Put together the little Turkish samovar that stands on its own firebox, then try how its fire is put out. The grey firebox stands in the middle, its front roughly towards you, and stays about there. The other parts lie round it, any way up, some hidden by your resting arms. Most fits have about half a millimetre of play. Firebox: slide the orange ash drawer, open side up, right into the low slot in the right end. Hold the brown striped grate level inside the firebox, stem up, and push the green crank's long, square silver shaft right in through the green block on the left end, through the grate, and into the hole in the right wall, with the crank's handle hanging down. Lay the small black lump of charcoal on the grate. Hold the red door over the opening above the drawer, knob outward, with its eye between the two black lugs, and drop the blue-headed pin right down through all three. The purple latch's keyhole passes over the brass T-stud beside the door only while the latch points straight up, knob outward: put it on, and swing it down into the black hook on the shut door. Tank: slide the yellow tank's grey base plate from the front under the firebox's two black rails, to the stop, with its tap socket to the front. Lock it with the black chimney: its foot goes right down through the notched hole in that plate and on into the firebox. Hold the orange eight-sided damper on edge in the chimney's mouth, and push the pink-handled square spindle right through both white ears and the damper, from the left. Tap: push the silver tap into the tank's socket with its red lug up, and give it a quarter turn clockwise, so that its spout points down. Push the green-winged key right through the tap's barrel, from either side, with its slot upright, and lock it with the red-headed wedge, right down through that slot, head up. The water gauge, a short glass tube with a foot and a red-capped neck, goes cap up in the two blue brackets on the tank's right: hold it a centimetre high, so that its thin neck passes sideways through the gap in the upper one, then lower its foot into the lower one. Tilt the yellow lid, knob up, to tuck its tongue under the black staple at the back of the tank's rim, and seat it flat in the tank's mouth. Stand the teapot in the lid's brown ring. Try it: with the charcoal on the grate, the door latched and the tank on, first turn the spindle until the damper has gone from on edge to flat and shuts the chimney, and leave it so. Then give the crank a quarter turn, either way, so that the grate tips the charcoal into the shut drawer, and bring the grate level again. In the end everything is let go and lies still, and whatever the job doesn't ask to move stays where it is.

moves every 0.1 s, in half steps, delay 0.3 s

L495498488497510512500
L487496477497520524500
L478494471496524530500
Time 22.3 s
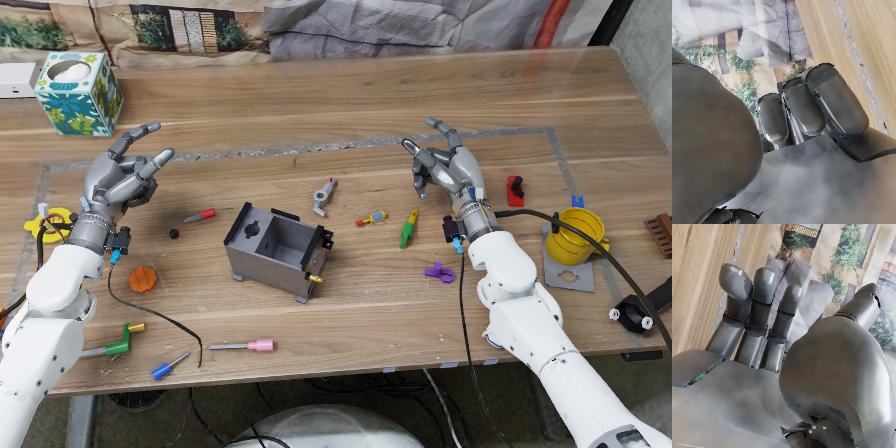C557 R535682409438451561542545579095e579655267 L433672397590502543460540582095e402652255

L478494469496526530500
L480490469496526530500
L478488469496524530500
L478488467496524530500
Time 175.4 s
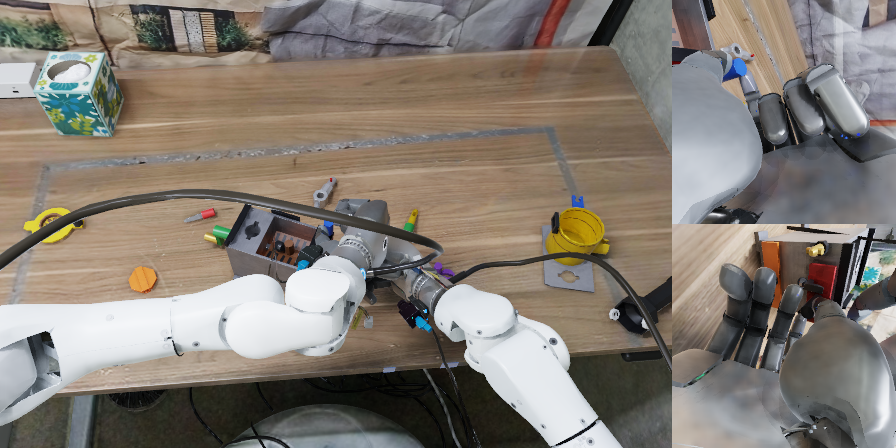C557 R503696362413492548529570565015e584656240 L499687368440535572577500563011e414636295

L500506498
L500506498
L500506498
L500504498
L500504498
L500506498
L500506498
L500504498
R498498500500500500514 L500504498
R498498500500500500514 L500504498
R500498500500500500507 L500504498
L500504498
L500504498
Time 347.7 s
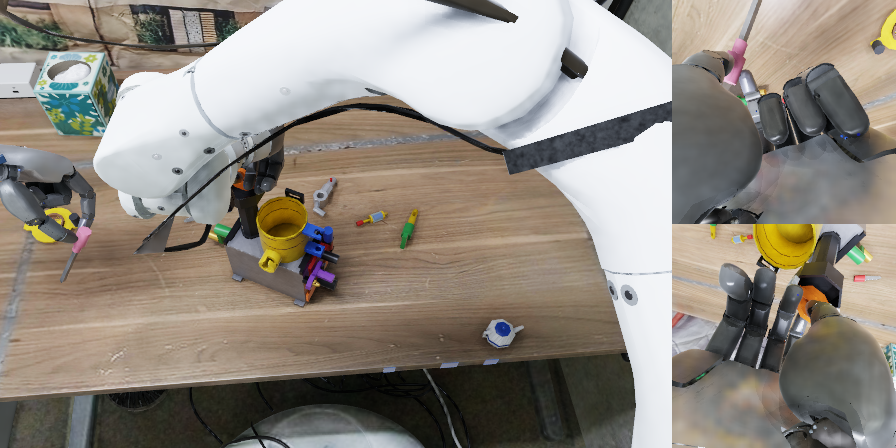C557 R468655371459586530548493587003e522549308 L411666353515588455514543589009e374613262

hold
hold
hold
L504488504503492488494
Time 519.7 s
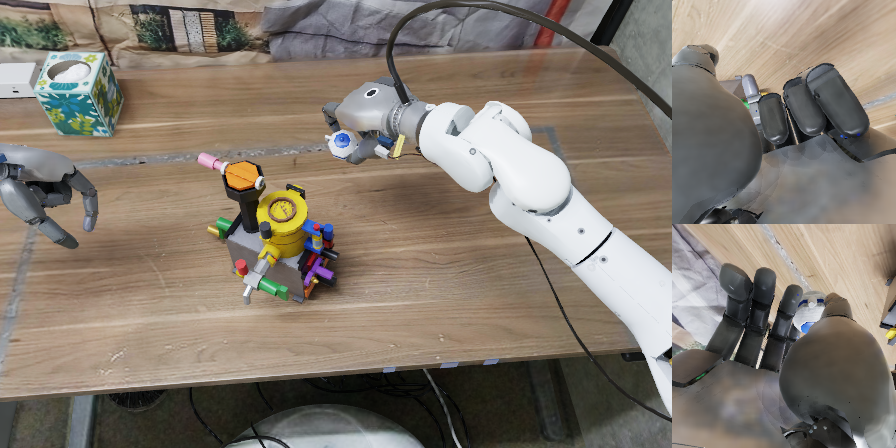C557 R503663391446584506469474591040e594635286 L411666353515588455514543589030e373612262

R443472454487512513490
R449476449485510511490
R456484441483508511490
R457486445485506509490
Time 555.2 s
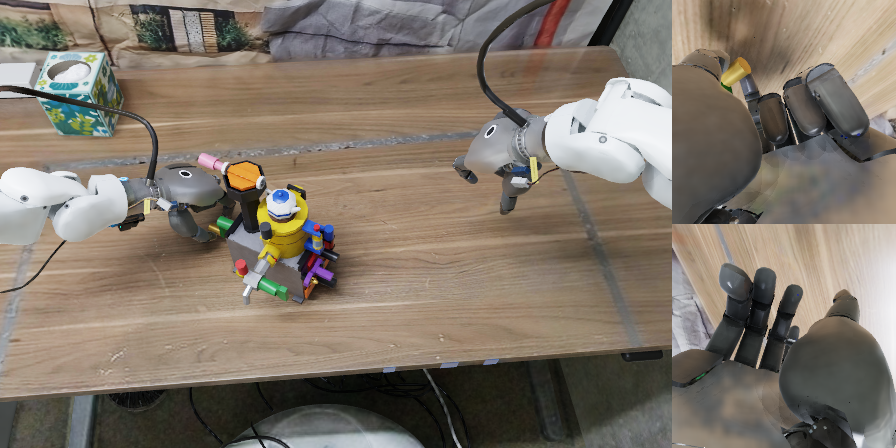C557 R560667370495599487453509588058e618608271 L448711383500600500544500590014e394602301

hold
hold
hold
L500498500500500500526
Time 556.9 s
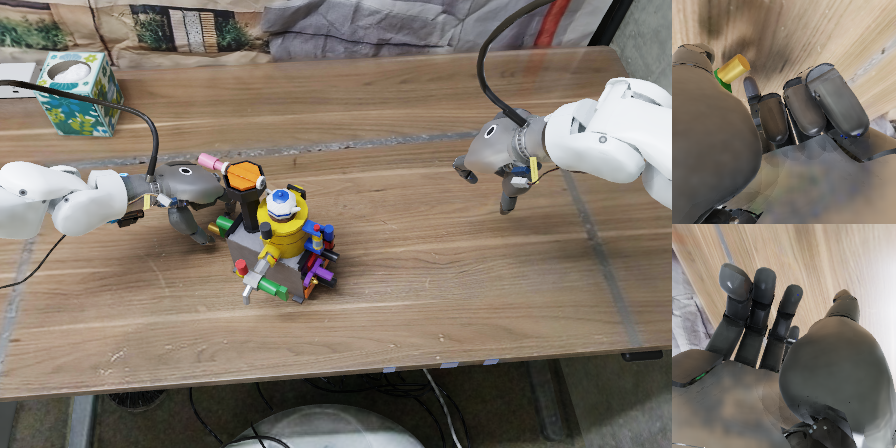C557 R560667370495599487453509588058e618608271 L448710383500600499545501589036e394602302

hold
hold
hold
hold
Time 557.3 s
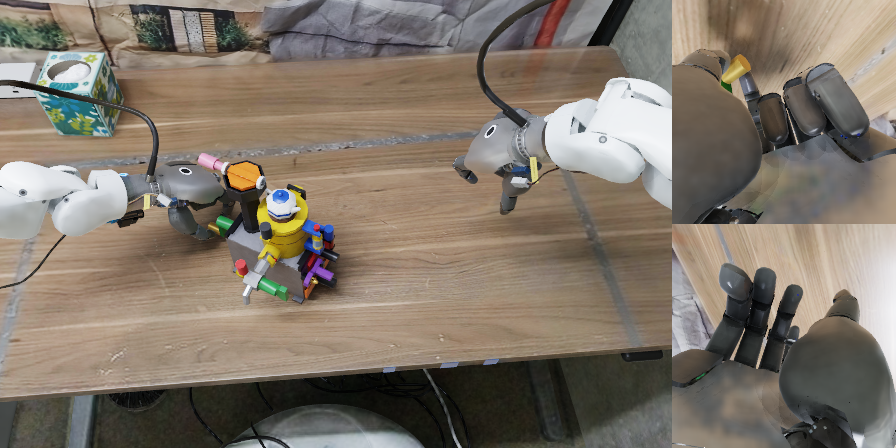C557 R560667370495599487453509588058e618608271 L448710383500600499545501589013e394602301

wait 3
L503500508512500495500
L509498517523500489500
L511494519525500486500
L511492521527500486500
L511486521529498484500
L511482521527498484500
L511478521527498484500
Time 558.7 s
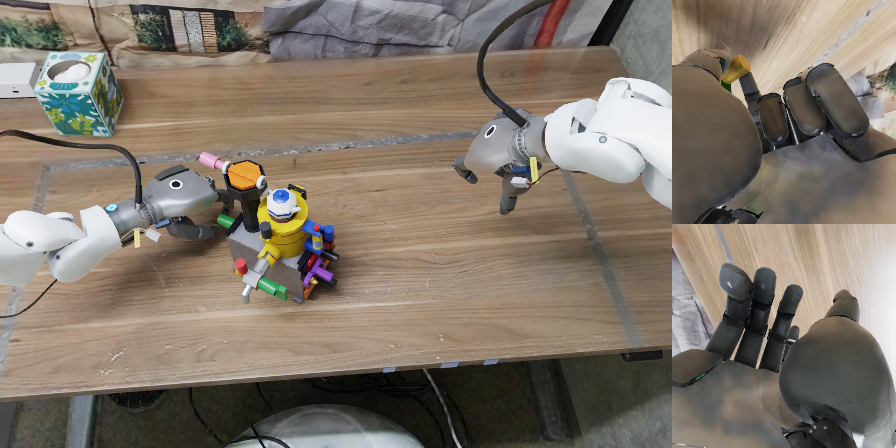C557 R560667370495599487453509588058e618608271 L450709387517593533542463583013e392611297

L511454521531500482500e503544478
L511462521521500487500e503532482
L507468518511496491500
L507468518506498492500
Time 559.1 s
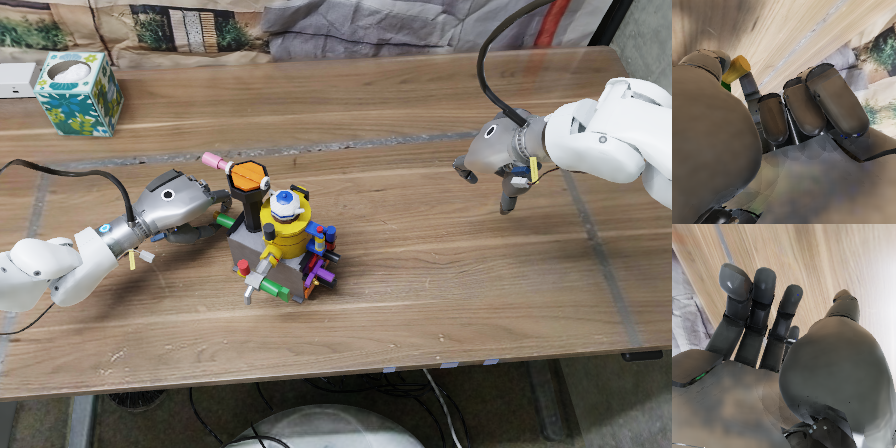C557 R560667370495599487453509588058e618608271 L451706387525583549539445574013e393617294

L509468519506500492500
L509468519506500494500
L509468519506500494500
L507472516506500496500
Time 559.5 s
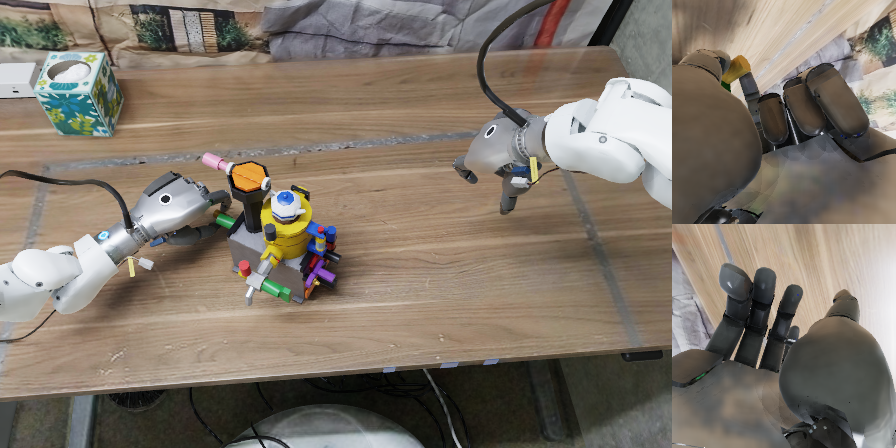C557 R560667370495599487453509588058e618608271 L451706387526582551537443573013e393620292

L505478514
L501484512
L499490510
L498494506
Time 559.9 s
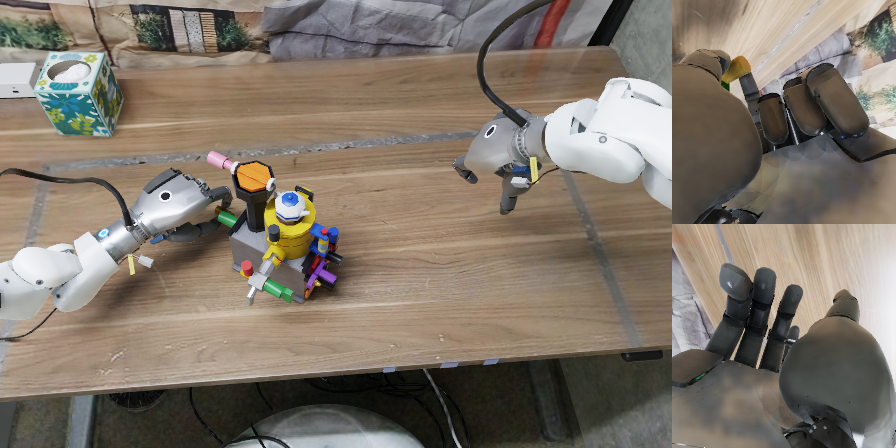C557 R560667370495599487453509588058e618608271 L452704388528581552537441572013e393620292

L496496504
L496498504
L496498504
L496498502
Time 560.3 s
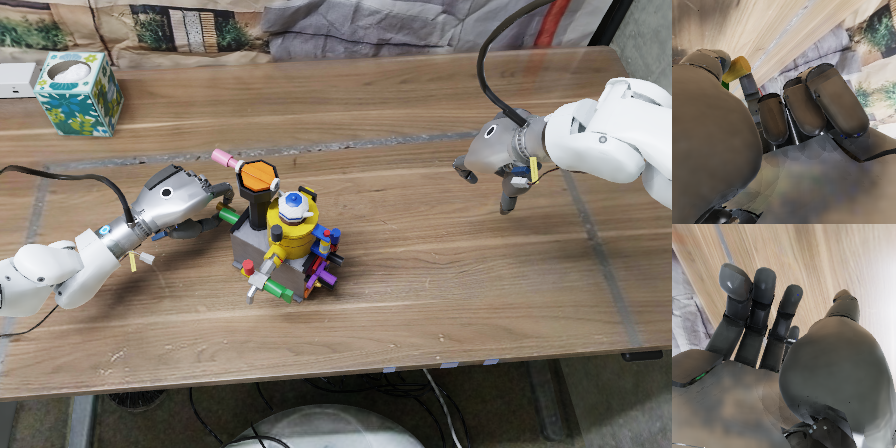C557 R560667370495599487453509588058e618608271 L452703389528580553537440571013e393620293

L496498502
L496500502
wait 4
L498506498
L498512496
L498516494
L499520492e503524486
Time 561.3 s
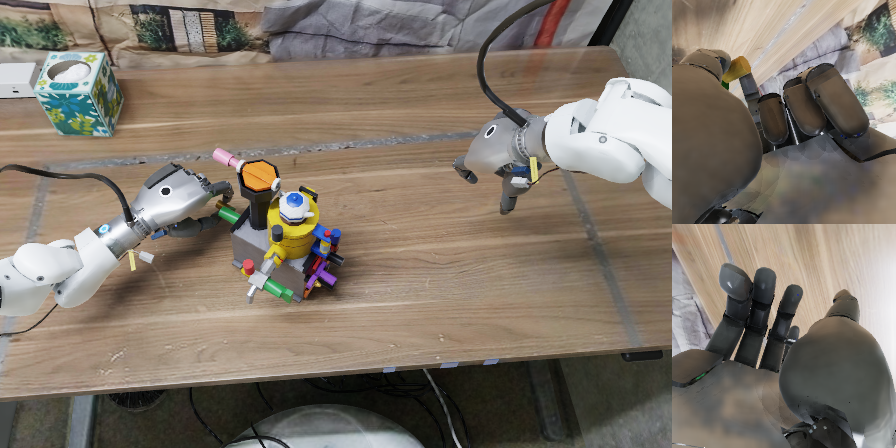C557 R560667370495599487453509588059e618608271 L452702390528580553536440571013e393620292

L499524490e501528482
L497526488
L497528484
L501528484
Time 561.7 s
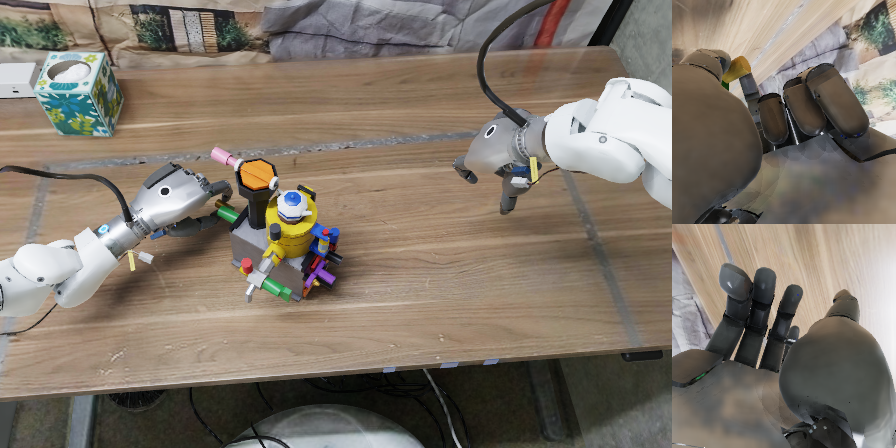C557 R560667370495599487453509588059e618608271 L452703390528579554536439570013e394622292

L503526484
L503528482e505524484
L505524482496502500507e503522484
L505520484494500498507
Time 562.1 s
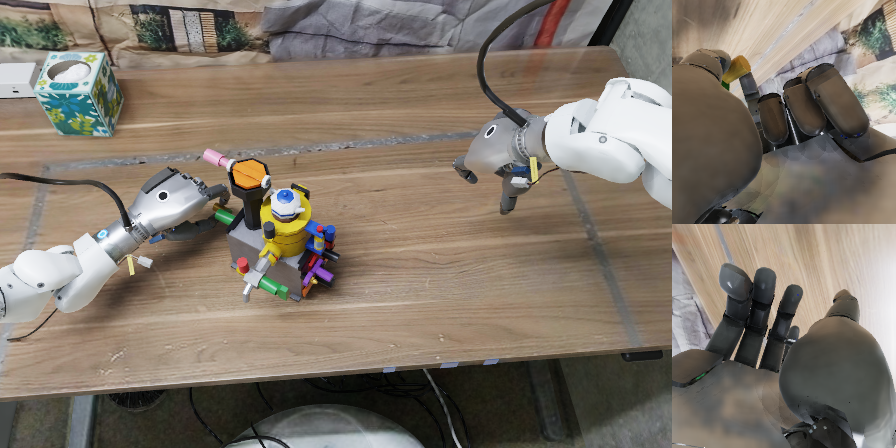C557 R560667370495599487453509588059e618608271 L450705390528579555535439571013e395625290

L509516483
L509528477494504504500
L510542467492504505500
L510542467492504505500
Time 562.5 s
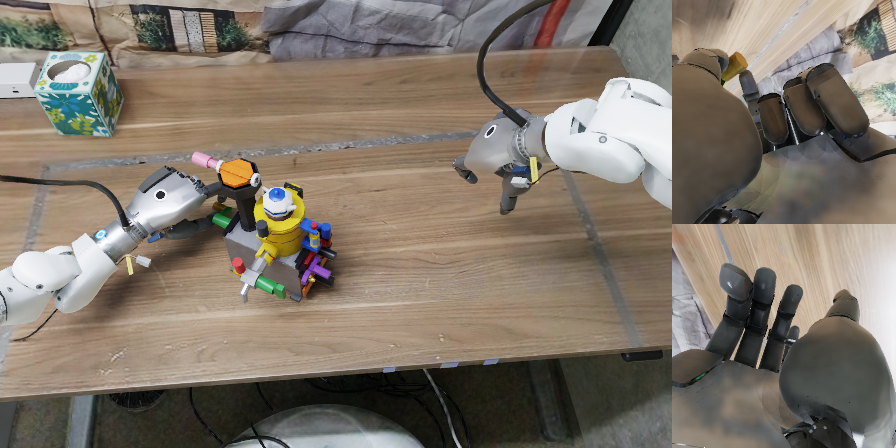C557 R560667370495599487453509588059e618608271 L450703392529577557533436570015e395627289

L510532473492504501500
L505522482494502502500
L502512492
L502506494
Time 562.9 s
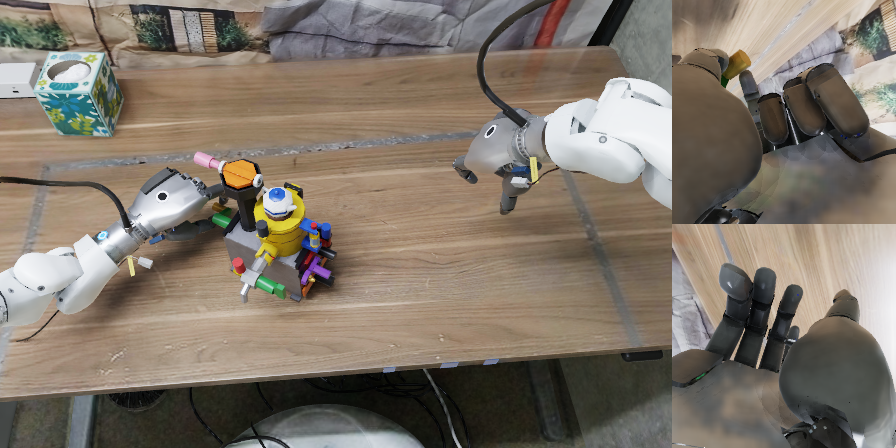C557 R560667370495599487453509588059e618608271 L450706389528579554535439571015e395627289

L500504496
hold
hold
hold
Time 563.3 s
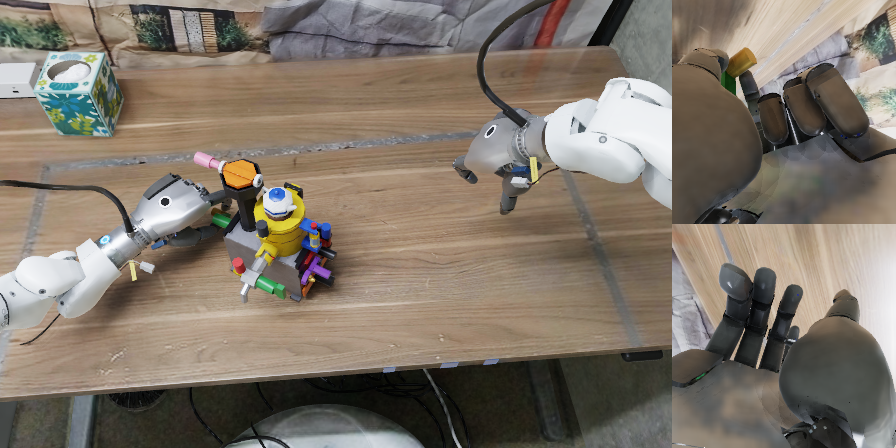C557 R560667370495599487453509588059e618608271 L451708388528580553535440572015e395627289

L496498506502500500500
L493494512504500498500
L495490514506500496500
L501488512506500496500
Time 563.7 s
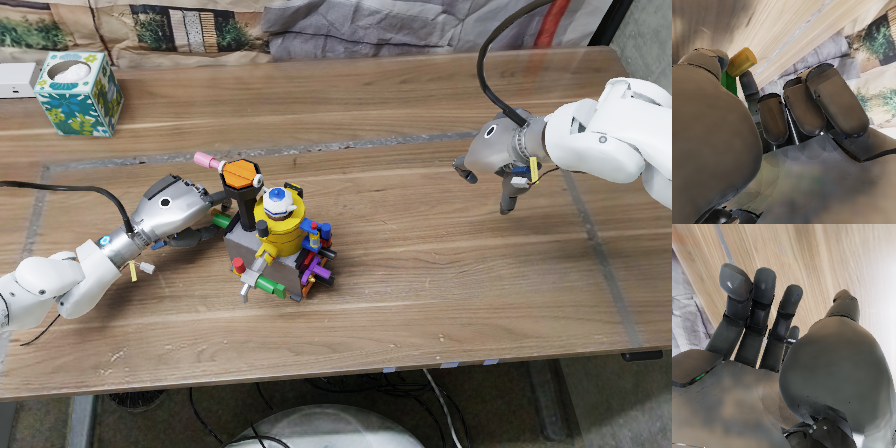C557 R560667370495599487453509588059e618608271 L450708388528580554535440571015e395627289

L503486510508500497500e508518493
L505482510508500497500e507520488
L503478510506498492500
L501476510508498495500
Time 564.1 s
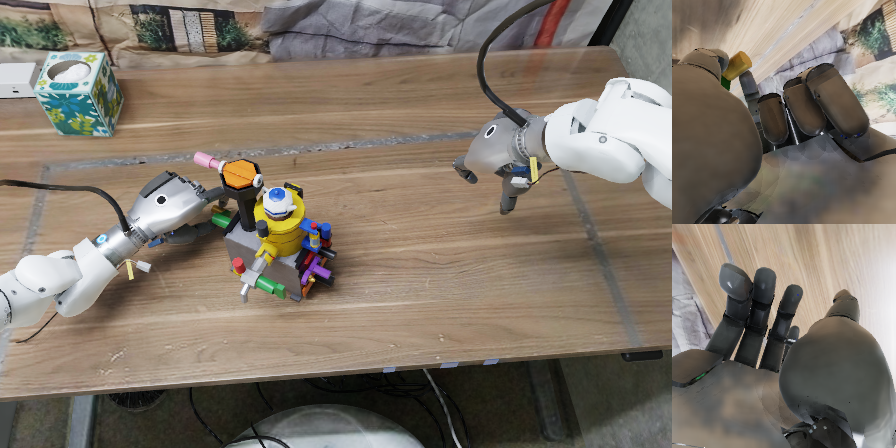C557 R560667370495599487453509588059e618608271 L450706390529577557535436568015e397629289

L502480506508500497500
L502480504508500495500
L500486504504500496500e501510490
L502494504e501510490
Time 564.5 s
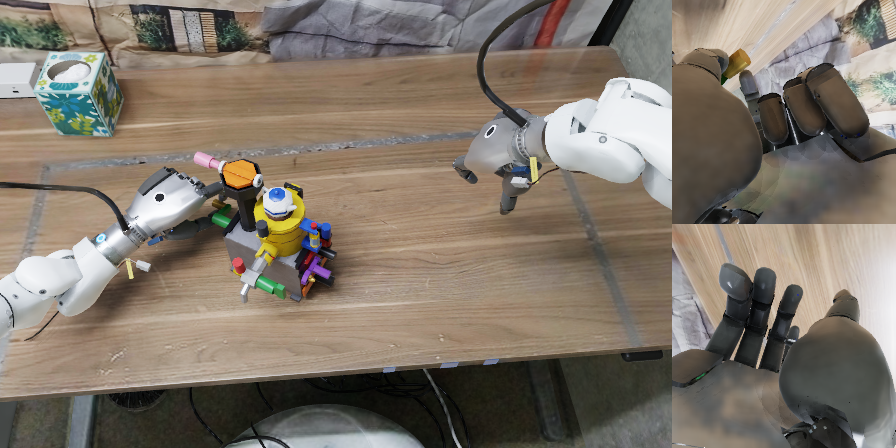C557 R560667370495599487453509588059e618608271 L450703391531573560533432566015e397631288

L502492506
L502494506
L502494504
L502494504
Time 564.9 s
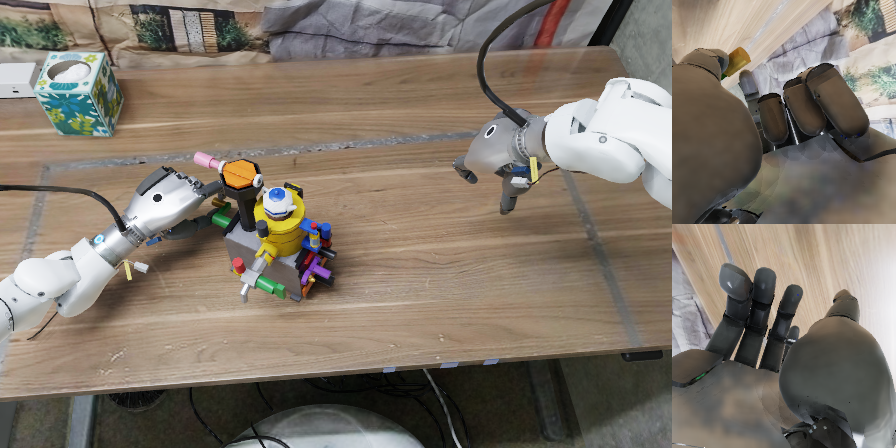C557 R560667370495599487453509588059e618608271 L450702391532572562532430564015e398632287

L502496502
L502496502
L502496502
L502496502
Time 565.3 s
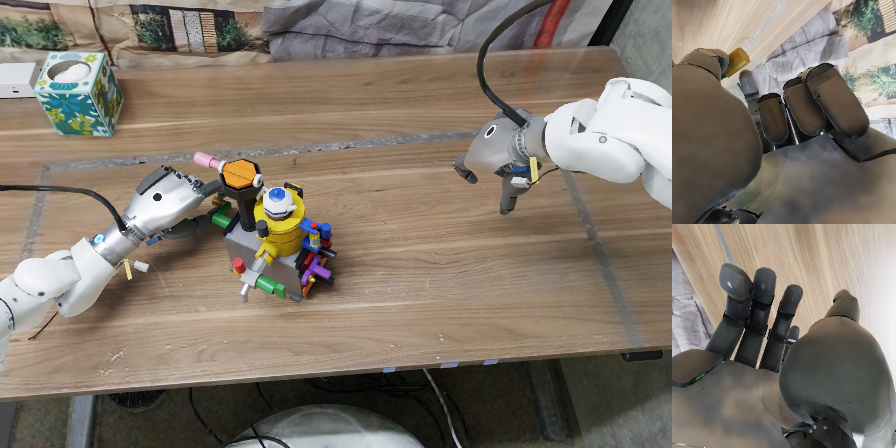C557 R560667370495599487453509588059e618608271 L450701391532572562532430564015e398632287

L502496502
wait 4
L502494504
L504492506
L502492504
L502494504
hold
hold
hold
L500510502
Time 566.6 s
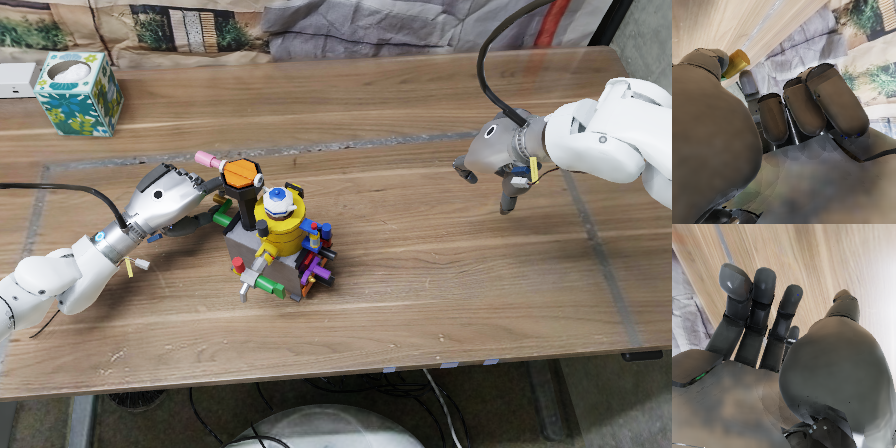C557 R560667370495599487453509588059e618608271 L451700392533571562532430564015e398632287

L500518504500502500500
L498528500
L494532496
L489532491490498505500
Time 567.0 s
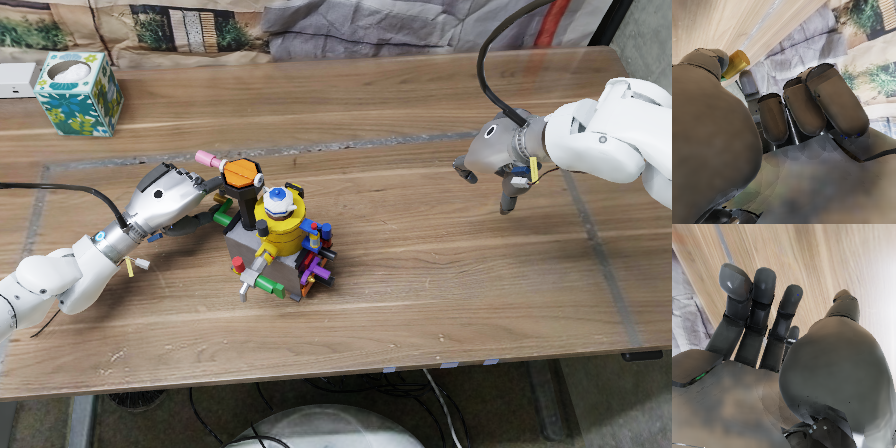C557 R560667370495599487453509588059e618608271 L451701392534571562531429563015e400633287

L485530489481498509500
L487524487475498514500
L487522485471500518500e457484475
L491512483471502516500e465484482
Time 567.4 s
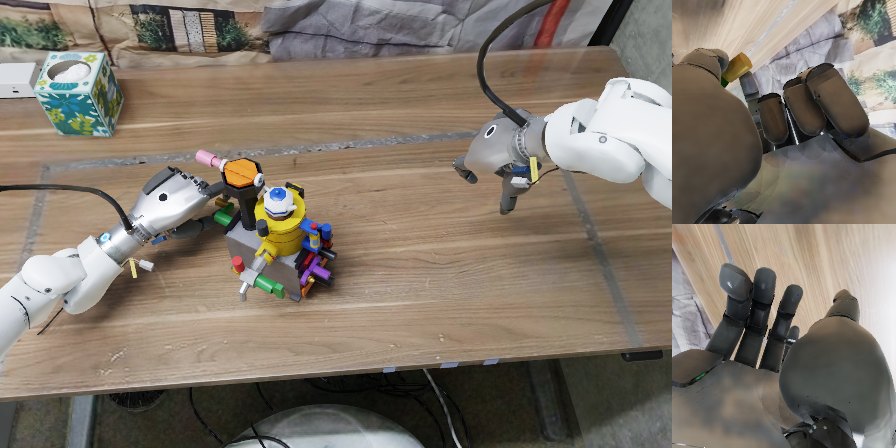C557 R560667370495599487453509588059e618608271 L452705392532575558534434567016e402635287

L495508488471500514500
L493510486471500516500
L493510486473502516500
L491508485473502516500
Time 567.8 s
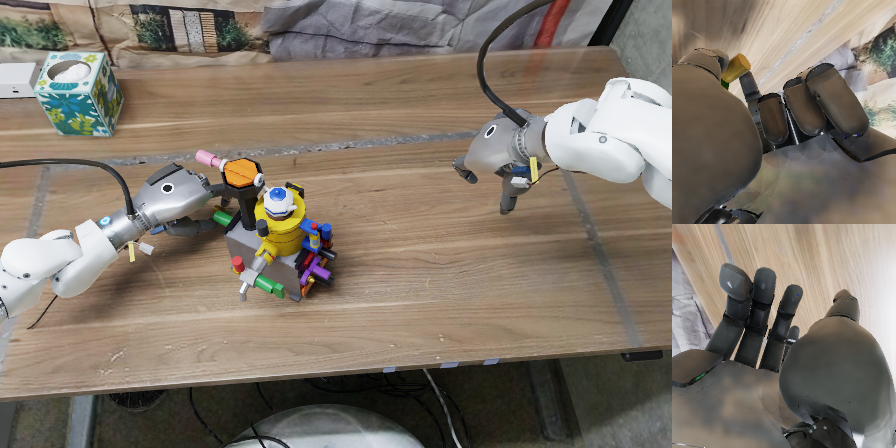C557 R560667370495599487453509588059e618608271 L450708390522589541540454579016e396632285

L491510485471500516500
L489508485471500516500
L489508483471502516500
L489508485471502518500
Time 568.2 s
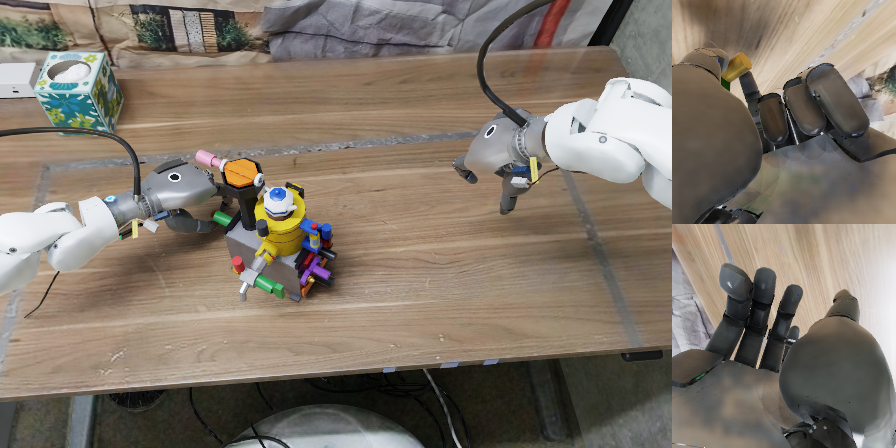C557 R560667370495599487453509588059e618608271 L449709389513597522544475586016e393627287

L491510485471502518500
L493508490483500511483
L492508494496500504483
L493512492498500502490
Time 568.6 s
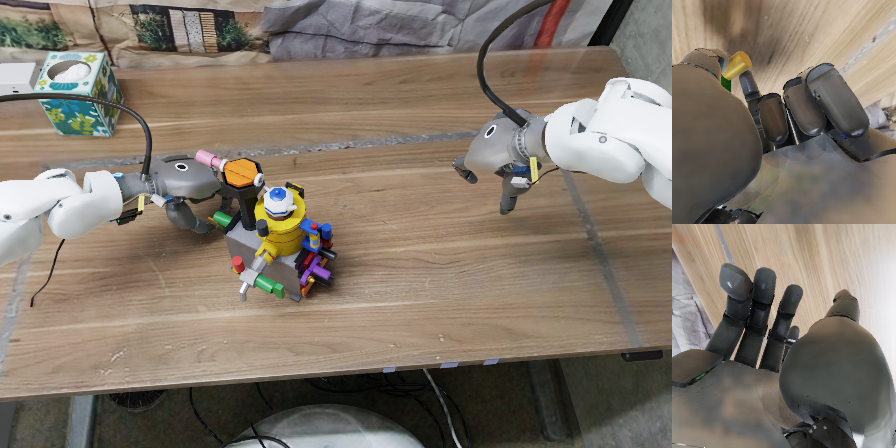C557 R560667370495599487453509588059e618608271 L448709386502600501546498589016e394624290

L493512492498500502490
L493512492498500502490
L493512492
L492510494
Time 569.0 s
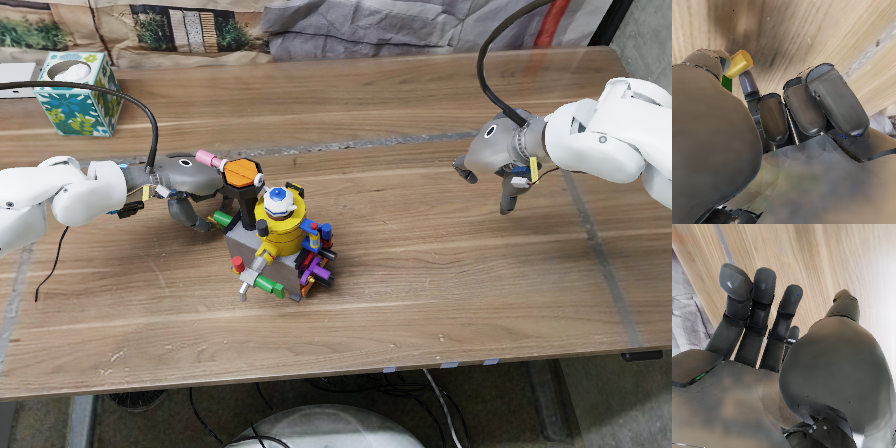C557 R560667370495599487453509588059e618608271 L448709386501600500546499589013e395623292

L492510494
L494508494
L496506494
L496506496
L496506496
L496506496
L498504498
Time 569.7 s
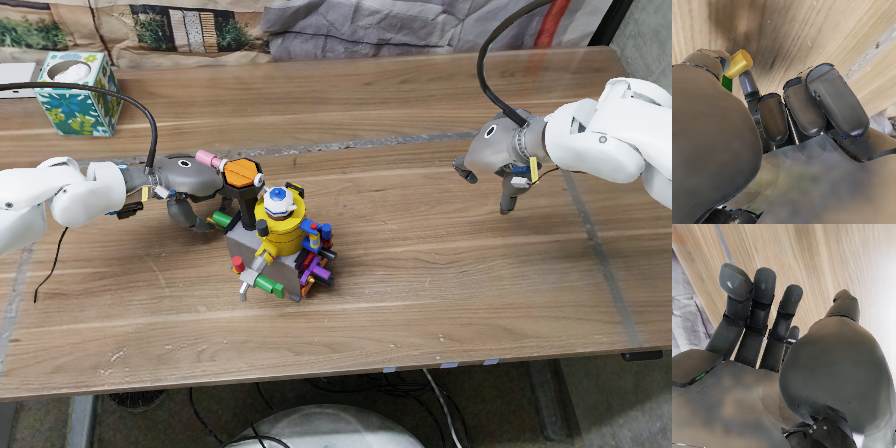C557 R560667370495599487453509588059e618608271 L448709386501600500546500589013e395623292

L498504498
L498504498
L498504498
L498504498
L498504498
L498504498
L498504498
L498504498
L498504498
L500504496
L504504494496500502491
L506504492
L511502491496502504491
L511502491
L510502493
L508504493
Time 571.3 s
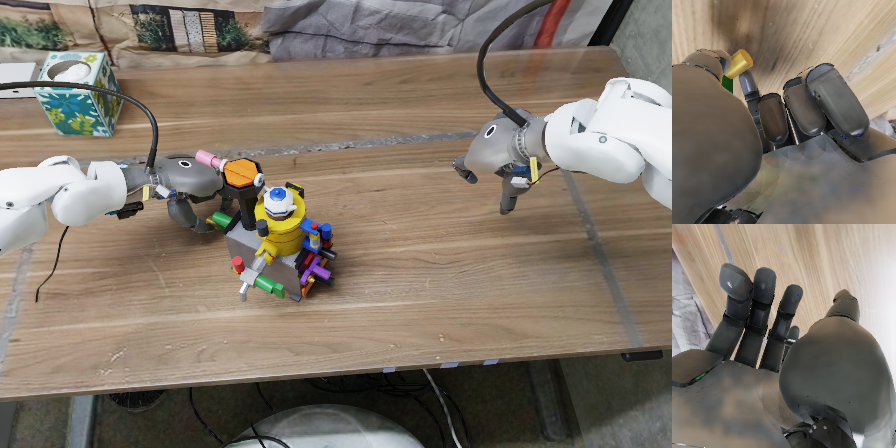C557 R560667370495599487453509588059e618608271 L448709386499600498545502589013e395623292

L508504493
L510502493
L510502493
L508502493
L508502493
L510502493
L510502493
L508502493
L508502493
L510502493
R479514485497490512500 L510502493
R456528469497480524500 L508502493
R474526474497486516500 L508502493
R478530471495488514500e495536480 L510502493
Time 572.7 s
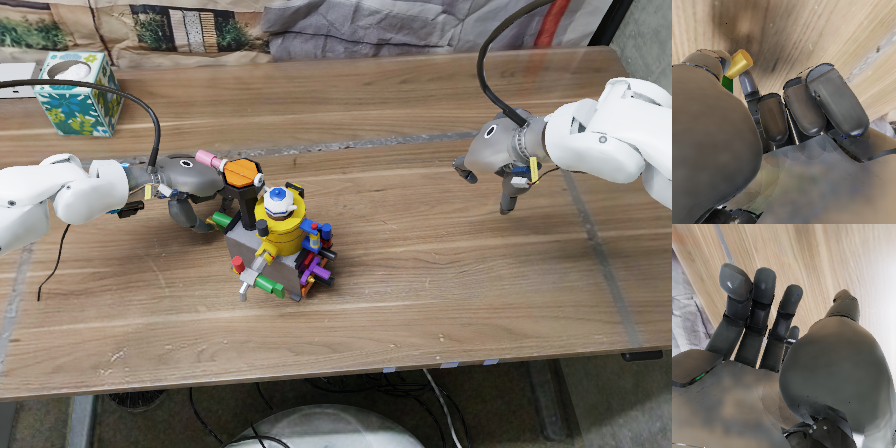C557 R557668370492599486450508586059e618608270 L448709386498600498545503589013e395623292

R460530467497482520500e491552479 L510502493
R458530467497486520500 L508502493
R462532468497486518500 L508502493
R454534465497484522500e487546485 L510502493
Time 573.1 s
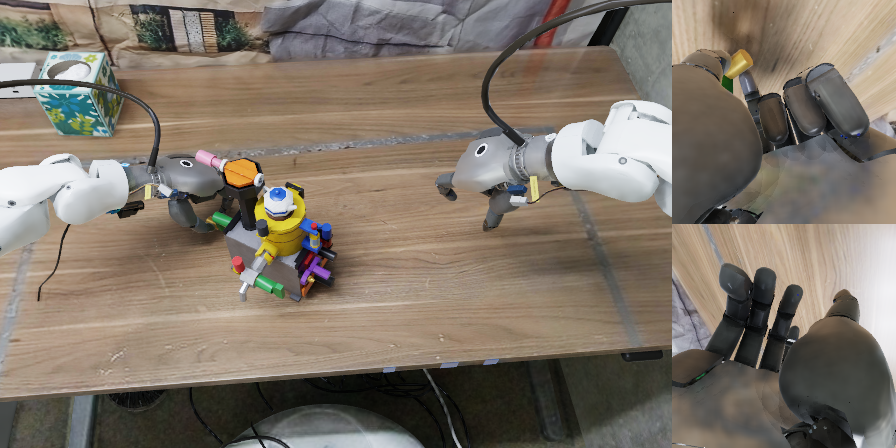C557 R550673364481597483439502579059e619610267 L448709386498600498545503589013e395623292

R456536463495484520500e483552487 L510502493
R452534465495486520500 L508502493
R448534465497484522500 L508502493
R448536461497484522500 L510502493
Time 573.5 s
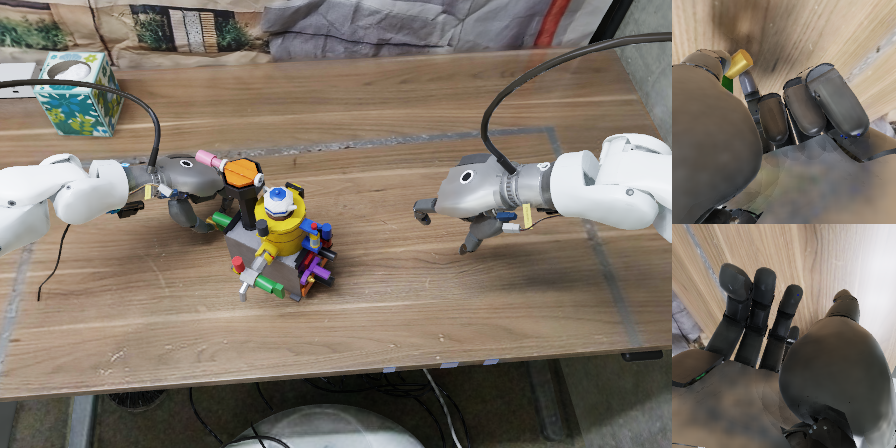C557 R542679357471593478431495572059e617618264 L448709386498600498545503589013e395623292

R450540459495484520500 L510502493
R446538459495484520500 L508502493
R448536461495484520500 L508502493
R446534463497484522500 L510502493
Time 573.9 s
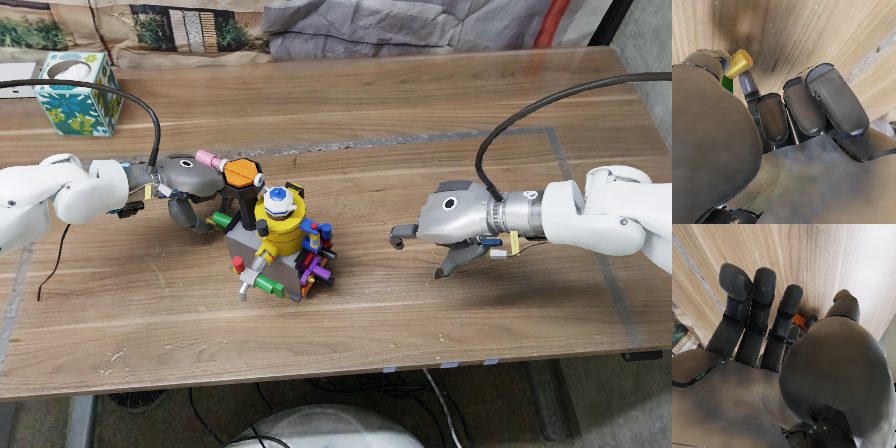C557 R532685350461588473424486564059e614625263 L448709386498600498545503589013e395623292

R446534465497484522500 L510502493
R446532465497484522500 L508502493
R446532465497482522500 L508502493
R444532464495482524500 L510502493
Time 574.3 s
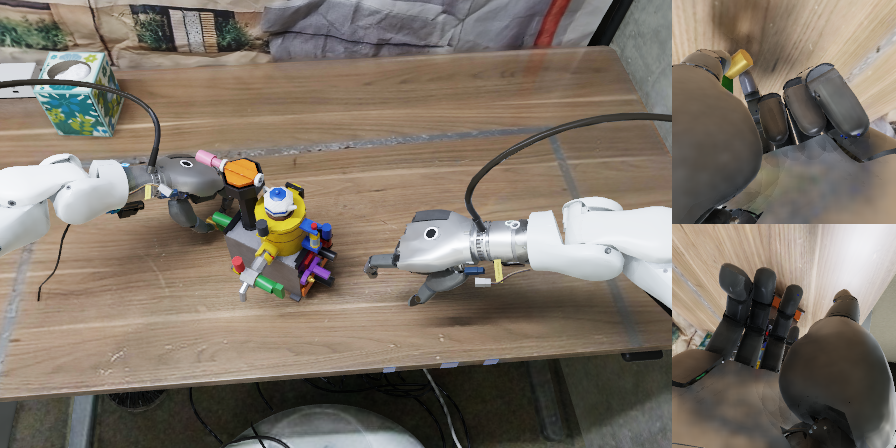C557 R522692342453581466420476555059e609632264 L448709386498600498545503589012e395623292

R448528469495484522500 L510502493
R450526471497484520500 L508502493
R452522473497484520500e474510532 L508502493
R455518475497486520500e480504535 L510502493
